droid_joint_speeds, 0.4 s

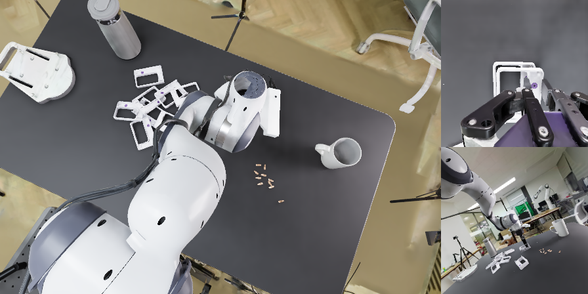R joints -23 43 16 -100 -15 139 -113, 647 -99 37, -2 0 -100, -92 -39 2, 21. Camera 400 -163 964, 18 9 -98, 47 -88 0

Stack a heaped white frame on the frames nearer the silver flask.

[0.01, 0.00, -0.01, 0.00, 0.01, 0.00, -0.01, 0.99]
